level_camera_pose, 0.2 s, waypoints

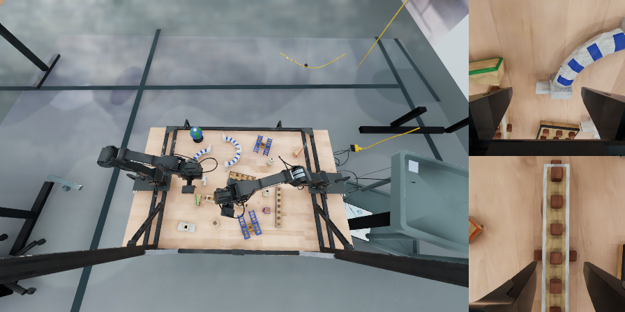R -43 956 181, -33 94 6, 17 0 98, 36. L -219 967 291, 26 97 0, 3 -1 100, 80. Camera 1046, 0 91 41, 100 0 0
R489739295467594506517500598036 L445742323526597500503499600080

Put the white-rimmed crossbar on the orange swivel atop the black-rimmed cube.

R489741295467594506517500598036 L445742323526597500503499600079
